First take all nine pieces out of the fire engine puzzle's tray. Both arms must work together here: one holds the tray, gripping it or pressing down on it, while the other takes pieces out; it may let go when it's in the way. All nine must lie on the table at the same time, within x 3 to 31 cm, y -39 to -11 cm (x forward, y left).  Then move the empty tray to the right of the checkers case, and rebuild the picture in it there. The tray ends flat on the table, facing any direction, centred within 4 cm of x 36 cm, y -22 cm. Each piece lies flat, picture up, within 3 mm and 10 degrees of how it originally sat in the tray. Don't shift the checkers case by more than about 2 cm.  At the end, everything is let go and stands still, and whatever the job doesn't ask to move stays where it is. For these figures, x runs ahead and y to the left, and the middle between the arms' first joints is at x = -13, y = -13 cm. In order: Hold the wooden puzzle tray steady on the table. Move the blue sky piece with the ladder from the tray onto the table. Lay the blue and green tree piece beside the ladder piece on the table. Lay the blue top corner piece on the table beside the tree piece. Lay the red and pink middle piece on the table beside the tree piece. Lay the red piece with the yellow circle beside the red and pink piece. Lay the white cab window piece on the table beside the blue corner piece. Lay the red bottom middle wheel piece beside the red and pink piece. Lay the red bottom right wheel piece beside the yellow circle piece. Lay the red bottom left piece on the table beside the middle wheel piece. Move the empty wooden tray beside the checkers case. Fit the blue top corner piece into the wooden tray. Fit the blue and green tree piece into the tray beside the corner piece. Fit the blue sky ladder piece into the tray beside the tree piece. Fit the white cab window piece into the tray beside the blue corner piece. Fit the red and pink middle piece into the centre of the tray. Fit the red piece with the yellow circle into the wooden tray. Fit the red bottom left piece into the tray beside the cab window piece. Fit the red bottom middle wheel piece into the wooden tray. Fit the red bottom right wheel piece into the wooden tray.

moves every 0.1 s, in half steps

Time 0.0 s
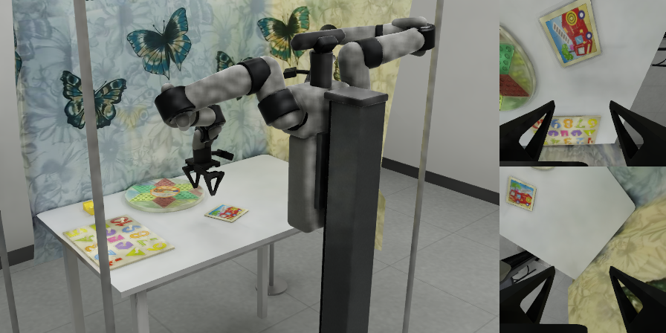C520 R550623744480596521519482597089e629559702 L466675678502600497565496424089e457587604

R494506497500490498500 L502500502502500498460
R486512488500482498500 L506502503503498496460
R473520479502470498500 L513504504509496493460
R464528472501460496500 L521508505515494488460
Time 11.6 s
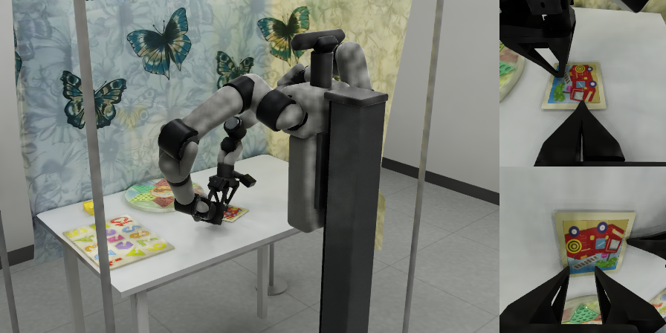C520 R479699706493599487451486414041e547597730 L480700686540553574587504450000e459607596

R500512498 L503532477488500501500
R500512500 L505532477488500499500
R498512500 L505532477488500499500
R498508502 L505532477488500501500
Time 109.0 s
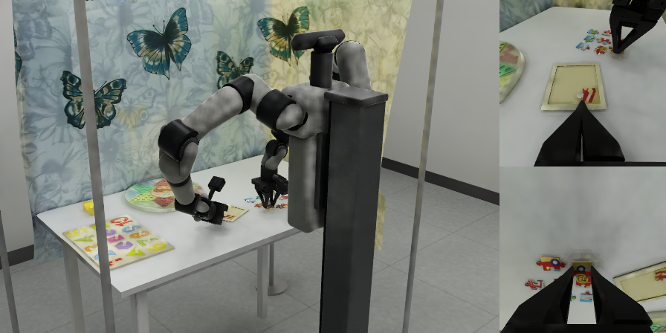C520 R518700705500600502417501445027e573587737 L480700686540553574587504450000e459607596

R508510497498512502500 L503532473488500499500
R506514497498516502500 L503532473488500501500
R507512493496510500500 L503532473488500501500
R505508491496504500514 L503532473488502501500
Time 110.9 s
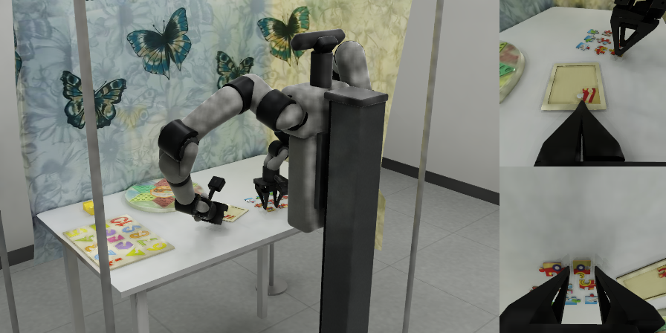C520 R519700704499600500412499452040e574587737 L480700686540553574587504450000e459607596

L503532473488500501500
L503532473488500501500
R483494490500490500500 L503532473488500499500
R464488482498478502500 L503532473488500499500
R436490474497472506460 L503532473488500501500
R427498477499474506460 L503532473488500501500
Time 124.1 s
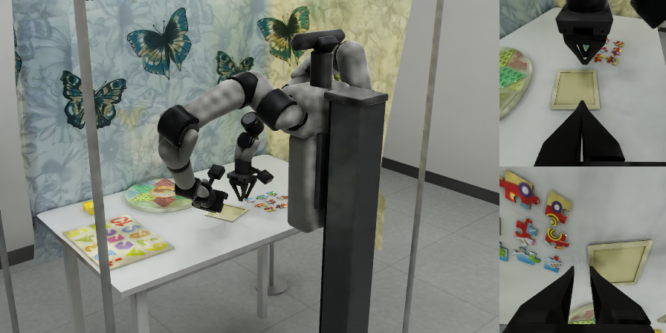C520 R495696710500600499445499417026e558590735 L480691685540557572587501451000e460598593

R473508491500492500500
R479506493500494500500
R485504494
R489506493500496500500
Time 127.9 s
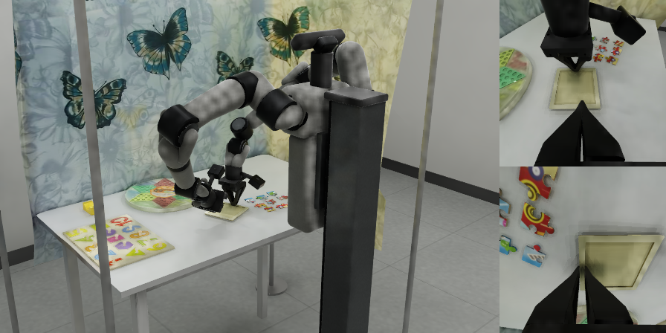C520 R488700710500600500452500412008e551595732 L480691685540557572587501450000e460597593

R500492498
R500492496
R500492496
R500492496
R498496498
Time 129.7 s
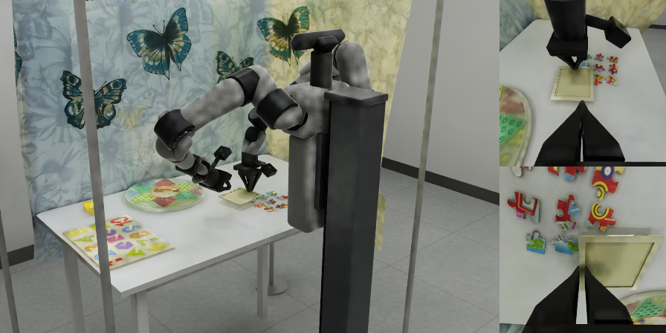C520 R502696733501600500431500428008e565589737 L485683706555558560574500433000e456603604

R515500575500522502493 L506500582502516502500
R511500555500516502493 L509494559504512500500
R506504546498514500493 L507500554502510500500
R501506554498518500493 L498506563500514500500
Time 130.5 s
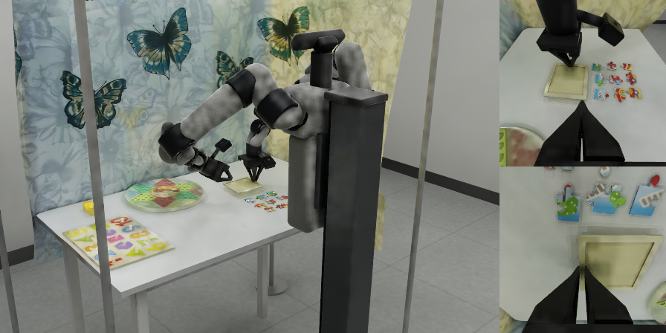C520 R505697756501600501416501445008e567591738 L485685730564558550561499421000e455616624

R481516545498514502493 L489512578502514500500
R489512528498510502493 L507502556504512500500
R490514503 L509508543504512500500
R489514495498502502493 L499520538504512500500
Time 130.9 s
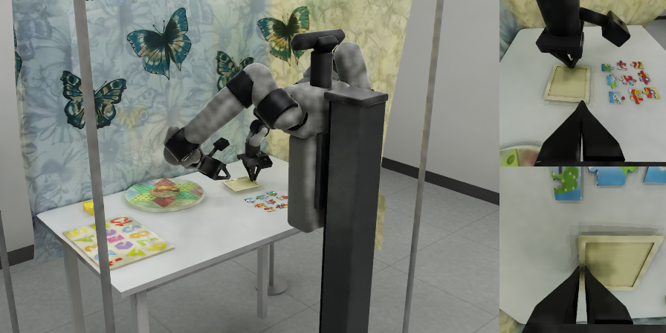C520 R504699761500600500413500451008e564594737 L483687740568559544555500416000e458622635

R488512497 L493524539502508500500
R492510503 L508518531502508498500
R492508503500502502493 L511516525504508498500
R492506501 L506512517504506498500
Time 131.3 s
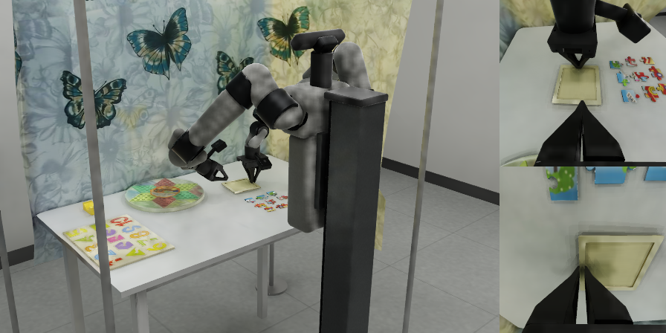C520 R504700761501600500413500452008e564596737 L481691745570559541551500414000e461625642

R490508501 L505514509
R490508501 L507514505502504500500
R492508501 L506516501
R492506501 L506512501
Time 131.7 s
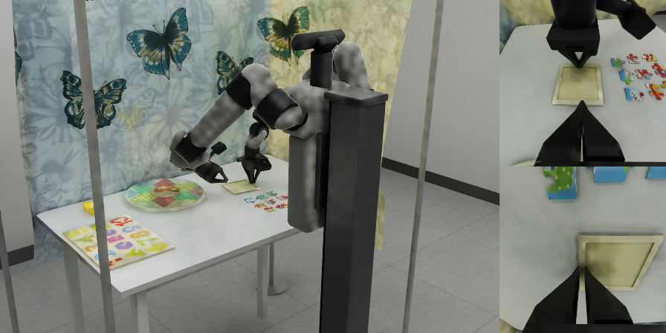C520 R503701761500600499412500452008e563596737 L481693746570559540550500413000e462627644

R492506501 L506512501502504498500
R492508501 L506512503
R492508501 L506514503
R494508499 L508508503
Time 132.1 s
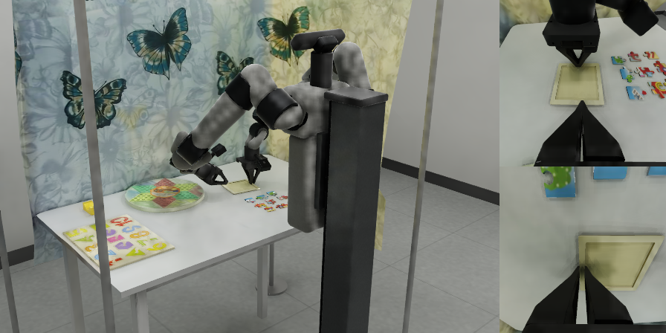C520 R503701761500600500412500452008e563597737 L481695746571558539549500413000e463628646

R496506499 L506504501
R496506499 L506502501
R496506499 L506502501
R496506500 L504502501
R496506499 L504502501
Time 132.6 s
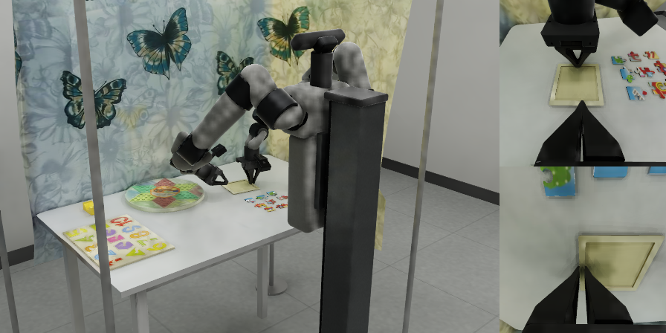C520 R503702762500600500413500452008e563597737 L482695746571558540548500412000e463628646

R496506499 L504502500
R498506498
R498506498
R498506496
R498504496
R498504498 L506512503500502500500
R500506496 L513524504
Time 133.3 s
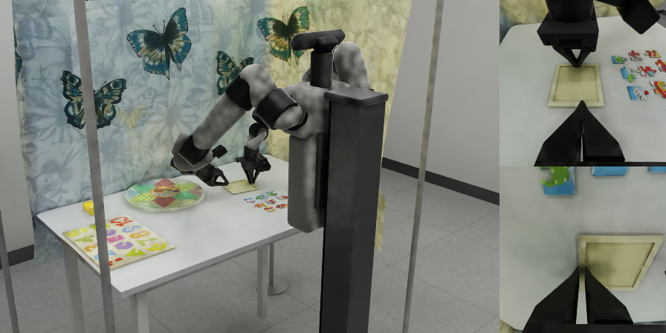C520 R503702762500600500412500452008e563597737 L482697747571558539548501412000e464629647

R500504496 L512524503
R498504496 L506518501
R498504498 L500514498
R498504496 L501516492
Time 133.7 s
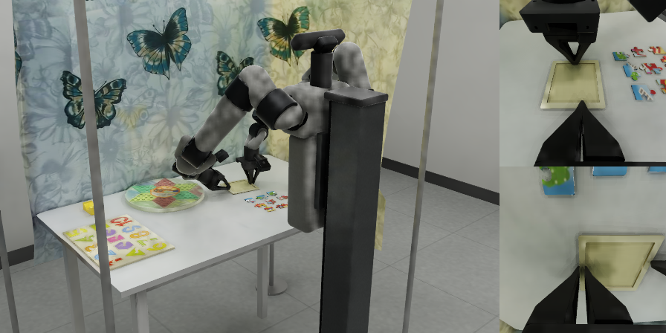C520 R503702762500600500412500452008e563597737 L484700747572558539547501412000e466631648

R498502496 L504532479
R500498496 L502548468
R500500496500502500517 L502546468
R498498500500502500517 L505544471492498501500
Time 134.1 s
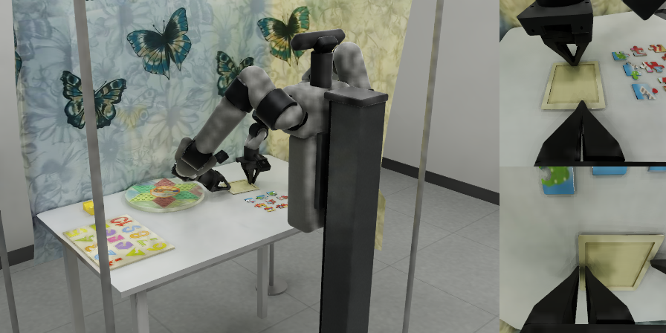C520 R502702762500600501412500452015e563597737 L484700746572555541546505412000e466632647

R498498502500500500514 L505544471490498501500
L505542471490498501500
R500500496 L505542471490500501500
R497500494 L505542471488500501500
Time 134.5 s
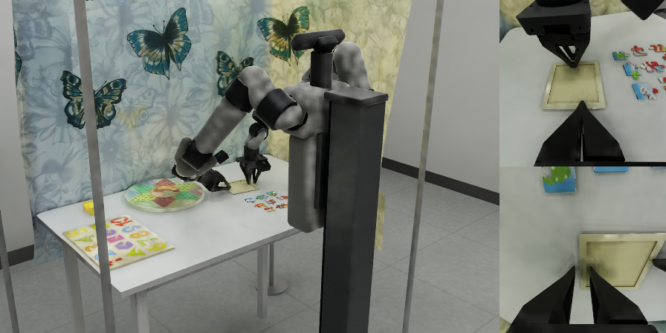C520 R503702762500600501412500452023e563596737 L484700746572555541547505412000e466632647

R498500496 L505542473488498501500
R500492496 L505542473488498501500
R498484496 L505542471488498501500
R514480484500500500518 L505542471488500501500
R531482472500500500518 L505542471488500499500
R551486470504502498510 L505542473488498499500
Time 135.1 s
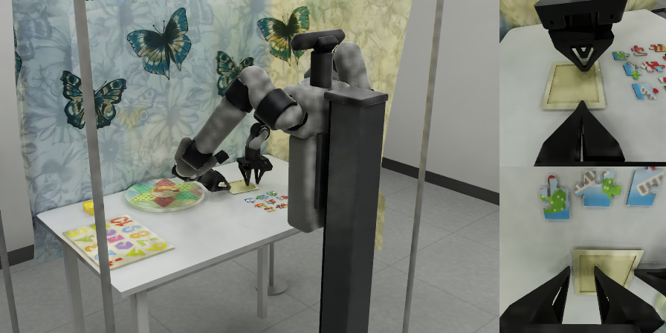C520 R505700755499600498413498450039e567594738 L484700746572556542547506412000e466632647

R561490470504504498500 L505542473488498501500
R556490465 L505542473490498501500
R535492488 L505542471488500501500
R529492490 L505542471488500501500
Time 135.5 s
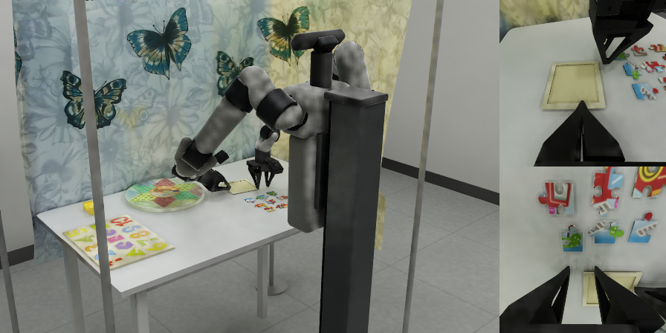C520 R513699747500600498413499450040e574589738 L484700746572556542547505412000e466632647

R531494486504504500500 L505542473490498501500
R536496477 L505542473490498501500
R529496486 L505542471488500501500
R522494495 L505542471488500501500
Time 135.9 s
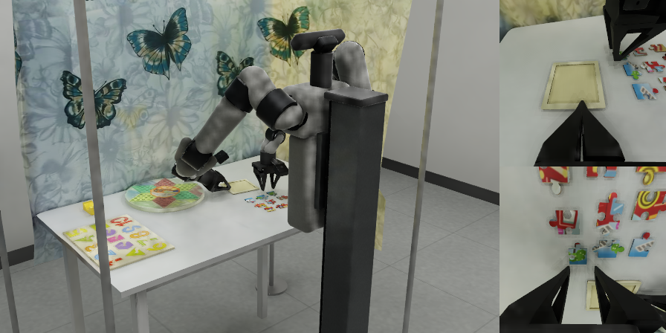C520 R518699742500600499413499451040e578587738 L484700746572556542547506412000e466632647

R520494498 L505542473488498501500
R514496502 L505542473490498501500
R512498503 L505542471488500501500
R510500503 L505542471488500499500
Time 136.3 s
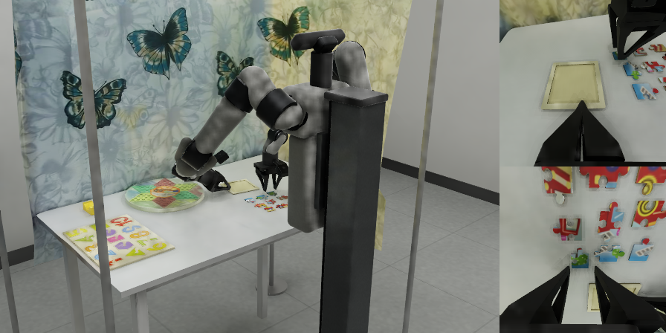C520 R519699741500600499413499451040e580586738 L484700746572556542547505412000e466632647

R514502500 L505542473490498501500
R512502503 L505542473490498501500
R512502501 L505542471488500501500
R512502501 L505542471488500501500
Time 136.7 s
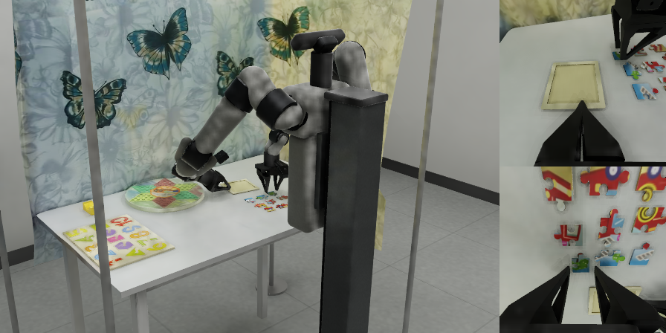C520 R520700739500600498413499452040e580586737 L484700746572555541547505412000e466632647

R510500503 L505542473490498501500
R509498507 L505542473490498501500
R507498507 L505542471488500501500
R507500507 L505542471488500501500
R509500507 L505542473488498501500
R507498507 L505542473490498501500
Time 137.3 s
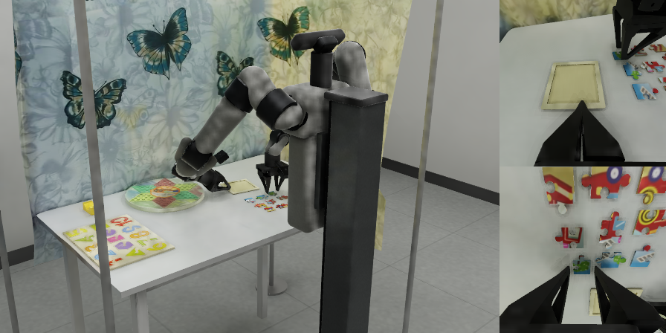C520 R521700739500600498412499452040e581586737 L484700746572555541547505412000e466632647

R505498505 L505542471488498501500
R500498504 L505542471488500501500
L505542471488500499500
L505542473488498499500
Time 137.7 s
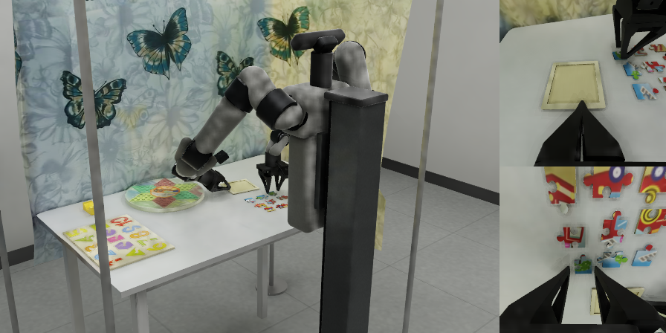C520 R522700740500600499412500452040e581585737 L484700746572556542547506412000e466632647

L505542473488498501500
R496500502502498498500 L505542473490498501500
R492502503504494498500 L505542471488500501500
R492508503502494498500 L505542471488500501500
R494516501 L505542473490498501500
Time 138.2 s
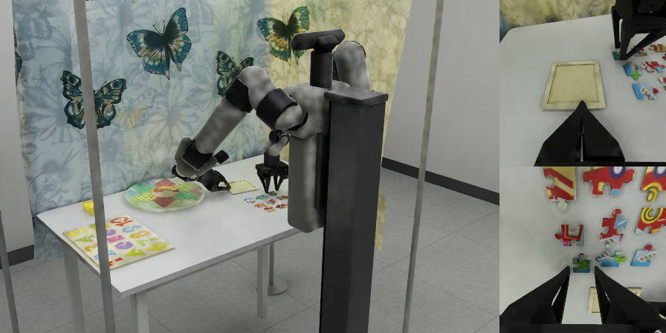C520 R521700740500600501413501450040e580586737 L484700746572556542547505412000e466632647

R498516502 L505542473490498501500
R498516496 L505542471488500499500
R495510495 L505542471488500499500
R494504497 L505542473490498501500
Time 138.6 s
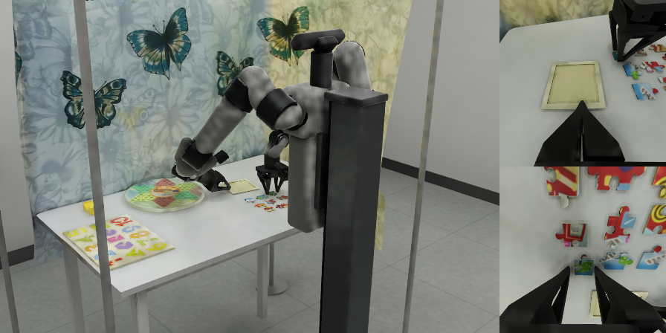C520 R521702741501600501413502450040e579587738 L484700746572555541547505412000e466632647

R496504497500500500482 L505542471490498501500
R496504497500500500482 L505542471488500501500
R496504499500500500491 L505542471488500501500
R496504499498500500495 L505542473488498501500
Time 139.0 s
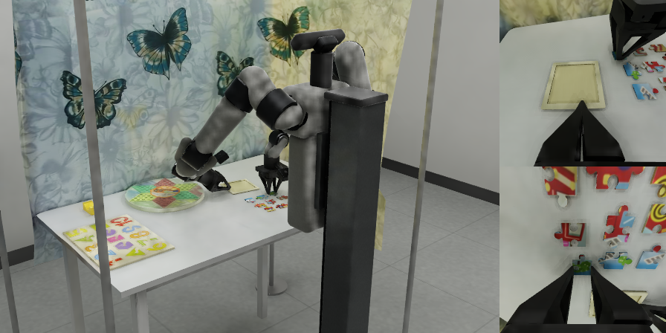C520 R521702741501600501413501450027e579587738 L484700746572555542547506412000e466632647

R496504497498500500495 L505542473488498501500
R498504498500500500495 L505542471488498501500
R498490498500500500505 L505542471488500499500
R498476496 L505542471488500499500
R498480496 L505542471488498501500
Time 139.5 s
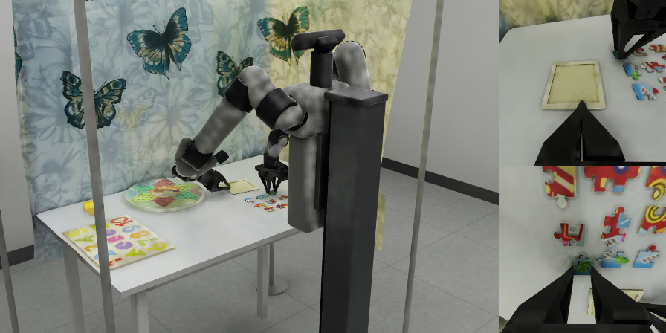C520 R520701740500600501414501450027e579586738 L484700746572556541547505412000e466632647

R500488502 L505542473490498501500
R504496500 L505542471488500501500
L505542471488500499500
L505542473488500499500
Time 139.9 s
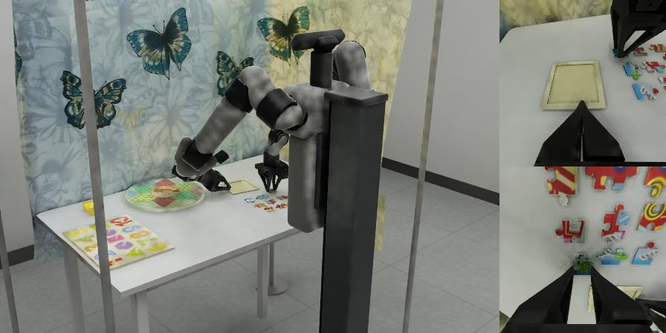C520 R520700741500600502414501450027e580585737 L484700746572556542547505412000e466632647

L505542471488498501500
L505542471490498501500
L505542471488500501500
L505542471488500499500
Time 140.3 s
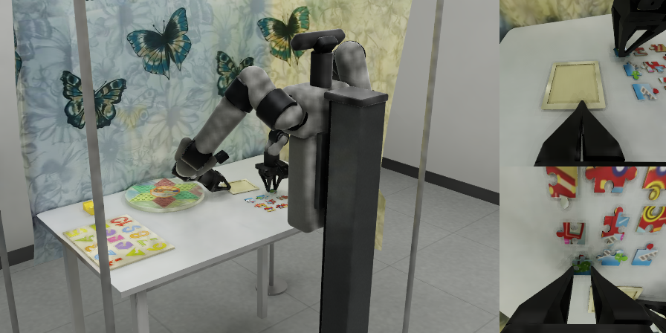C520 R521700740501600501414501450027e580585737 L484700746572556542547506412000e466632647

L505542471488500499500
R484496504 L505542471488498501500
R467492508498500502500 L505542473490498501500
R440492517497500506500 L505542471488500499500
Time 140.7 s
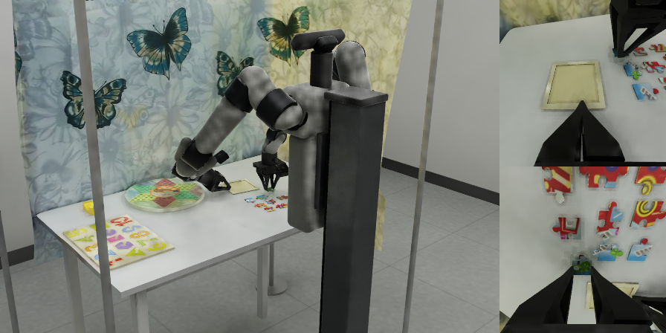C520 R517698742500600500413500450027e578586737 L484700746572556542547506412000e466632647

R428498523497500506500 L505542471488500499500
R437504516497500504500 L505542471488498501500
R441506515497500504500 L505542471490498501500
R436506522495500507500 L505542471488500501500
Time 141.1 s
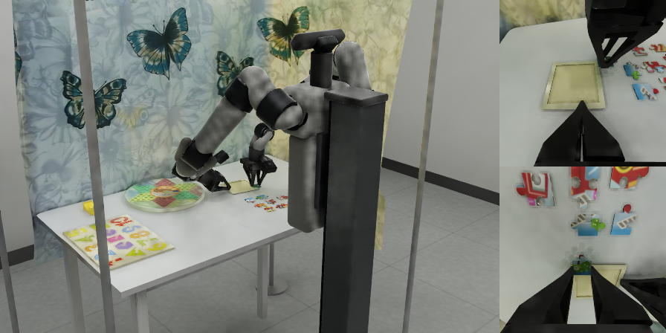C520 R506697746497600499413497450027e572589738 L484700747572556542547506412000e466632647

R439504526497502506500 L505542473488500499500
R440504523497500506500 L503542471488500499500
R442506523497498504500 L503542471488498501500
R445506525497500506500 L505542473490498501500
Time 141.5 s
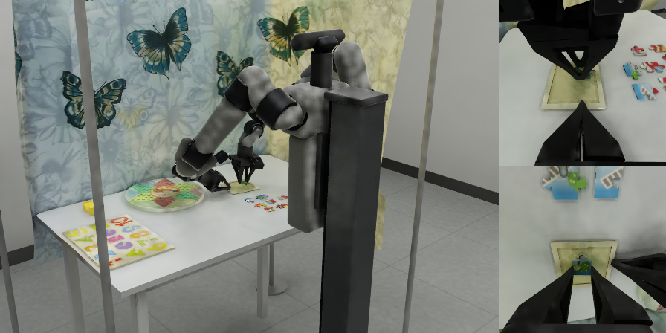C520 R494697754493600496413492452027e563595737 L484700747572555541547505412000e466632647

R461506513 L505542471490498501500
R471508508 L505542471488500501500
R473508511498498502500 L505542471488500501500
R473506511 L503542471488498501500
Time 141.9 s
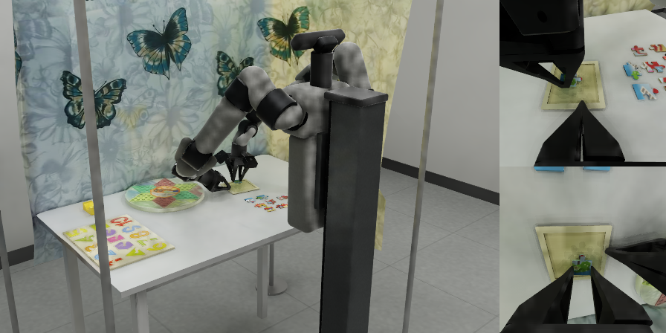C520 R488697757491600495413490452027e557598736 L484700747572555542547506412000e466632647

R479508507 L505542473488498501500
R480508502499500504500 L505542473488498501500
R482506502 L505542471488500499500
R486504504 L505542471488500501500
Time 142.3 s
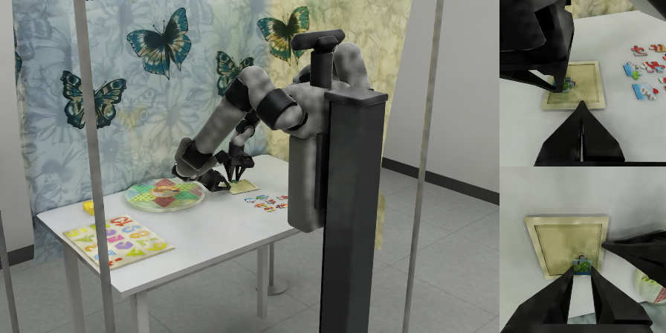C520 R486698759490599495413489452027e554600735 L484700747572556542547505412000e466632647

R488508503 L505542471490498501500
R486510502 L505542473490498501500
R490512499 L505542471488500501500
R492510499 L505542471488500499500
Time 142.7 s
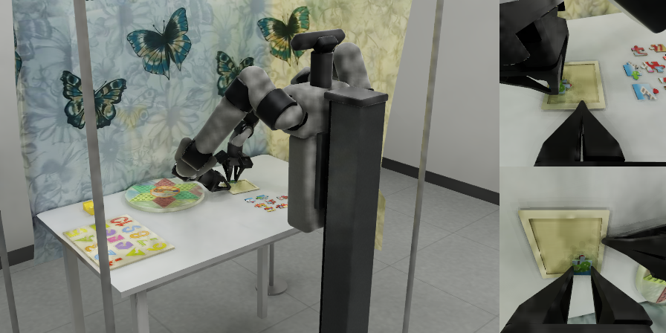C520 R484699760490599495413489452027e552601734 L484700747572556542547506412000e466632647

R494506497 L505542471488498501500
R496504497 L505542471488498501500
R496504497 L505542471488500501500
R496504497 L505542473488500499500
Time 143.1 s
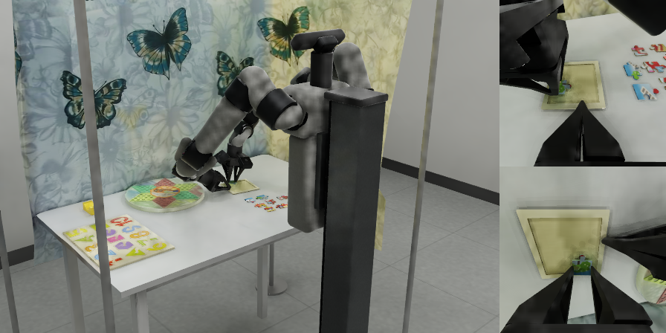C520 R484699760490599495413489452027e551602734 L484700747572556542547506412000e466632647

R496504497 L503542471488500499500
R496502499 L503542471488498501500
L505542471490498501500
L505542471490500501500
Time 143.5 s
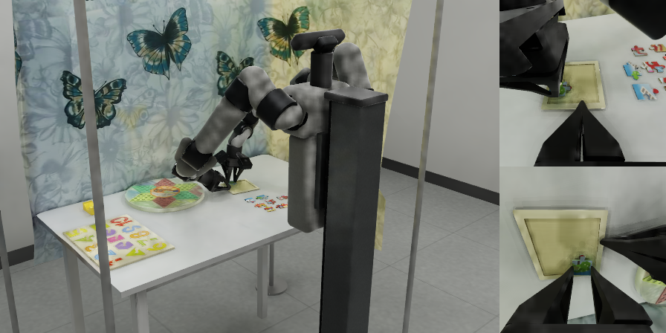C520 R484699759490599495413488452027e551602734 L484700747572556542547506412000e466632647

L505542471488500499500
L505542471488498501500
R500502502498500502500 L503542473488498501500
R500506504 L505542471488498499500
R504508501 L503542471488498499500
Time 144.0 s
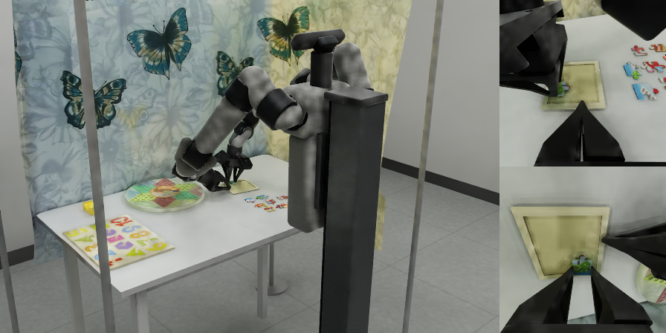C520 R484700760489599494413487452027e551602734 L484700747572556542547506412000e466632647

R502506498 L503542471488498499500
R498502498500500500514 L505542471488498499500
R498500498500500500508 L505542471488498499500
L505542471488498499500
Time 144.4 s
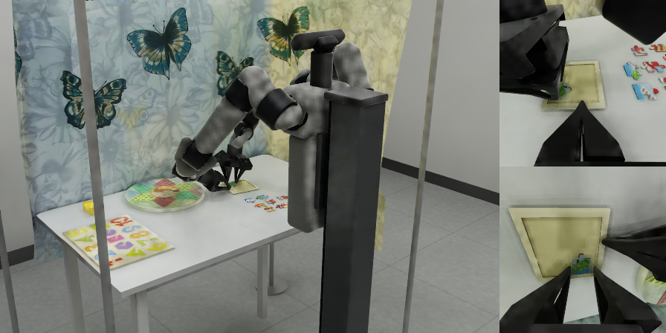C520 R484700760489599494413487452036e551603734 L484700747572556542547506412000e466632647

L503542471488498499500
L503542473488498499500
L505542471488498499500
R500496500 L503542471488498499500
R500492500 L503542473488498499500
R502494502504500501465 L503542471488498499500
R502496500506498503465 L505542471488498499500
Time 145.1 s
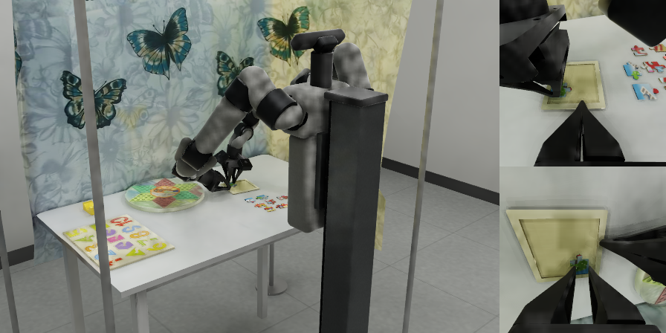C520 R483700759488599495414487451010e552602734 L484700747572556542547506412000e466632647

R510500503508500503480 L505542471488498499500
R515500508506502503500 L505542473488498499500
R517502506504500501500 L503542473488498499500
R513500506504500501500 L503542471488498499500
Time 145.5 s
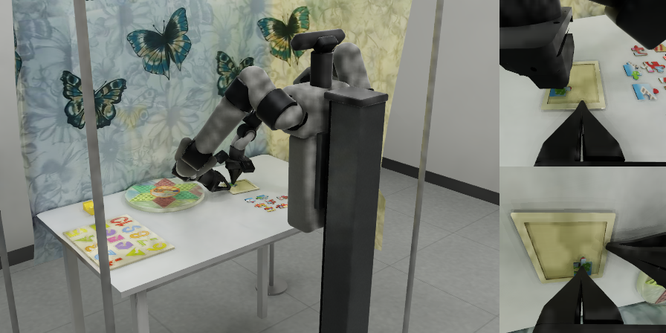C520 R485701759486599499414488451000e555601735 L484700747572556542547506412000e466632647

R508504503 L503542471488498499500
R506510503 L503542471488498499500
R504510503 L503542471488498499500
R502506504 L505542471488498501500
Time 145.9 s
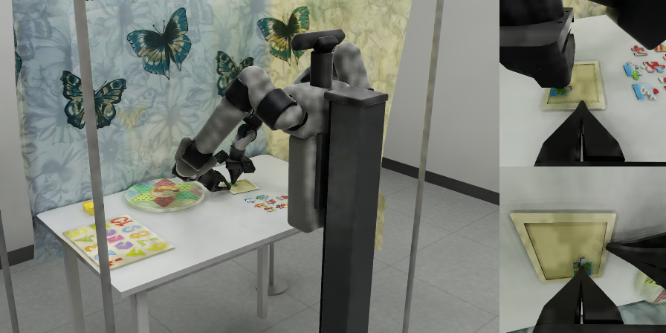C520 R485701759485599499414487451000e556601735 L484700747572556542547506412000e466632647

R504504503 L505542471488498501500
R504504503 L503542471488500499500
R502504504 L505542471488500499500
R502504504 L503542471488498501500
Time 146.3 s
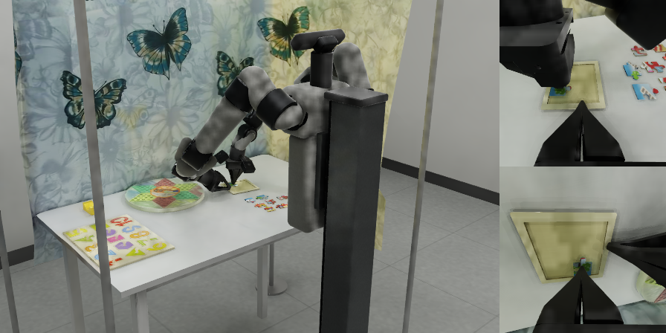C520 R485701760485599499414487451000e556601735 L484700747572555541547505412000e466632647

R504504501 L503542471490498501500
R504504501 L505542471488500501500
R504504501 L505542471488500499500
R502504500 L503542471488498499500
R492504497 L503542471488498501500
R483504494 L505542471490498501500
